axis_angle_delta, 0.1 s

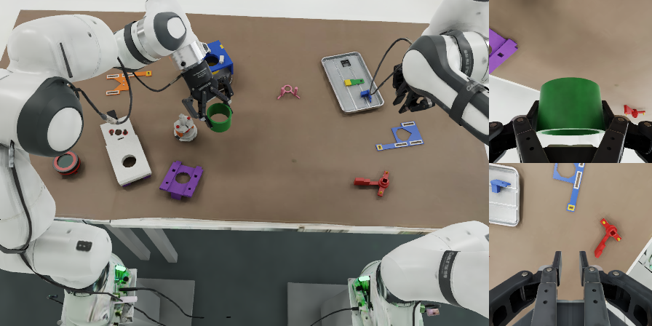R 385 -384 246, 1 0 -100, -91 -41 0, 24. L 400 77 130, -54 -45 -71, 66 -75 -3, 70. Camera -181 9 1031, 44 0 -90, 3 -100 2

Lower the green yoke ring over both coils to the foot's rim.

right position: 0.0 0.0 0.0; rotation: -0.73 0.64 -0.22 0.1; gripper: 2.4
left position: 0.0 3.9 1.6; rotation: -0.68 -0.44 0.58 2.4; gripper: 2.9
